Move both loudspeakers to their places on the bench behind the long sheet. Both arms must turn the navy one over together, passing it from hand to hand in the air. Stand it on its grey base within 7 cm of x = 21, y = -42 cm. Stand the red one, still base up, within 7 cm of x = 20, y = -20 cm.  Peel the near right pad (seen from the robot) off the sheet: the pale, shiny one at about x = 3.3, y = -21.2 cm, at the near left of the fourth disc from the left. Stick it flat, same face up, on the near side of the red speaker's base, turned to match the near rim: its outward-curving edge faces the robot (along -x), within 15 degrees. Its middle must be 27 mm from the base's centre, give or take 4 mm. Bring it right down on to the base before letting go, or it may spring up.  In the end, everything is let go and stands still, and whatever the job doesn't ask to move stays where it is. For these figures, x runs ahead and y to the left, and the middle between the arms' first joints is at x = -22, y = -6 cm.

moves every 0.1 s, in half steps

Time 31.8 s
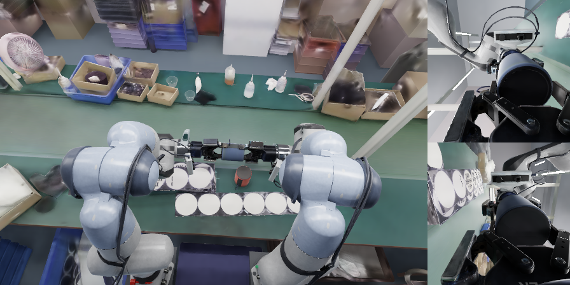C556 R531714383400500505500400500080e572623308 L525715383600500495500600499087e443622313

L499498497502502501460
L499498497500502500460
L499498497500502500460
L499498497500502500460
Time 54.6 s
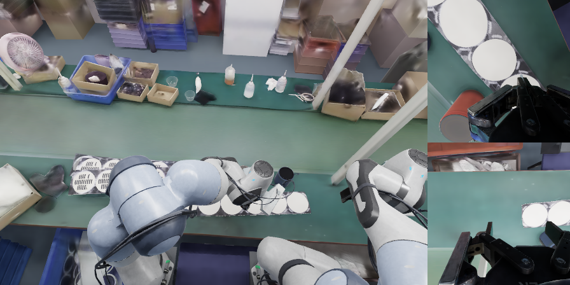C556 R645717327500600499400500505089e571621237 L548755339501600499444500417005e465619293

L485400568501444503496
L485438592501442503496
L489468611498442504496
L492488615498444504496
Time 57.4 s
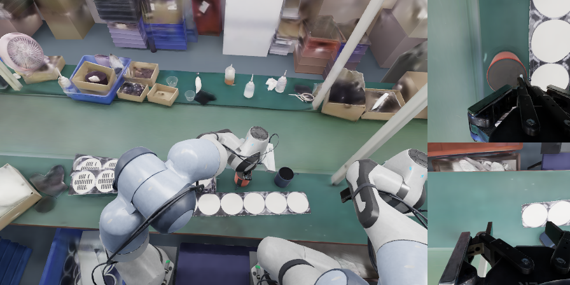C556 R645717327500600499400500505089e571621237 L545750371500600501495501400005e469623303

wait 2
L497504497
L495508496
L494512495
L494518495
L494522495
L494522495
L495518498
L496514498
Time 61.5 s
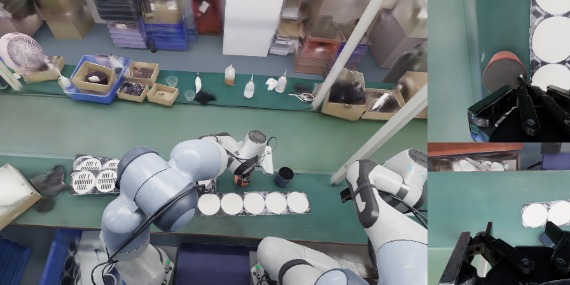C556 R645717327500600499400500505089e571621237 L544754370500600501495501400005e470624304

L498500499497500501510
L498500499497500501510
hold
hold
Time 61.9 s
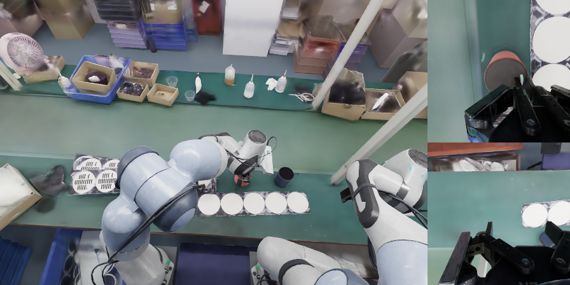C556 R645717327500600499400500505089e571621237 L544754370500600501495501400015e470624304

hold
hold
hold
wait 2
L499488497
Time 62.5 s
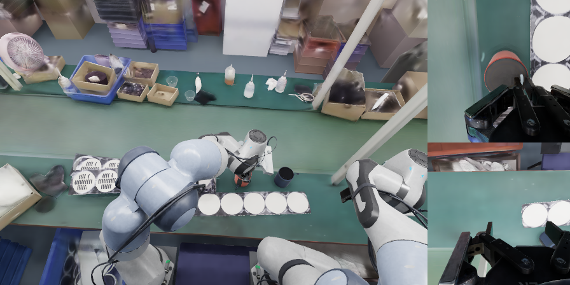C556 R645717327500600499400500505089e571621237 L544754370500600500495500400015e470624304

L499474497
L501448498501502498528
L504420500501502498528
L505388498502502496540
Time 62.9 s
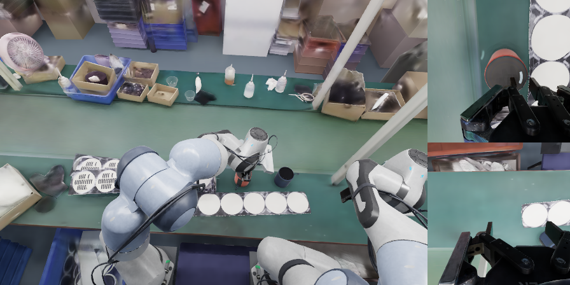C556 R645717327500600499400500505089e571621237 L544751370498600499495499400035e469623303

L503364497502502496540
L502388495502502495540
L501420494502502495536
L500456491502502495524
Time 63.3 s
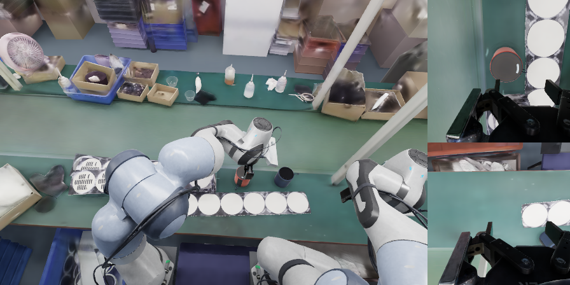C556 R645717327500600499400500505089e571621237 L544738371498600499495499400076e465621299

L500478491502502496512
L500486491
L501486492
L499486493
L499486493
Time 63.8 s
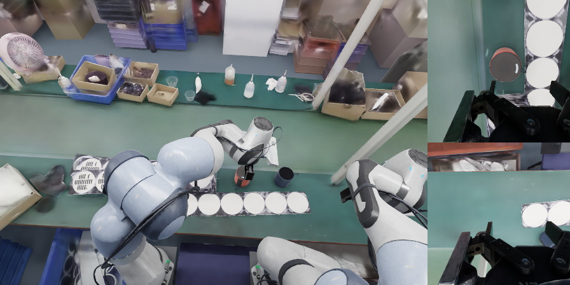C556 R645717327500600499400500505089e571621237 L544737371498600500495500400088e465620299

L498488495
L496492494
L498496495
hold
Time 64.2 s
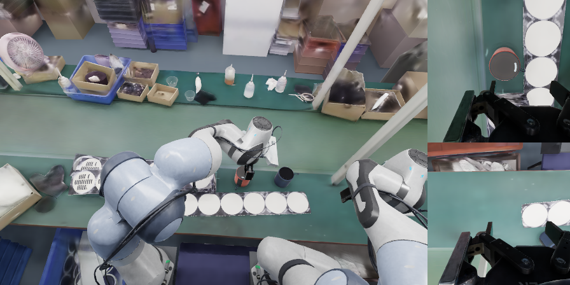C556 R645717327500600499400500505089e571621237 L544735370499600500495500400088e463619297

hold
L504504502
L504504502
L505502504
L503502503
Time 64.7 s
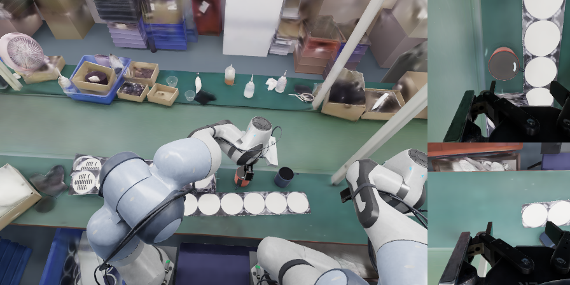C556 R645717327500600499400500505089e571621237 L544735370499600500495500400088e463619297

L503502503
L504502502
hold
hold
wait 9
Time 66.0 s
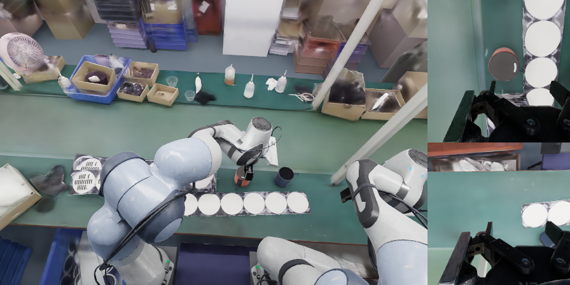C556 R645717327500600499400500505089e571621237 L544736370500600500495500400088e463619297

hold
hold
hold
hold
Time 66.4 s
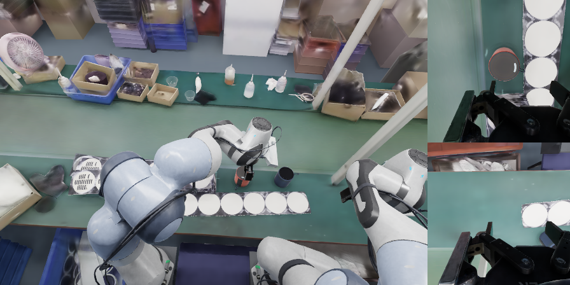C556 R645717327500600499400500505089e571621237 L544736370500600500495500400088e463619297

done
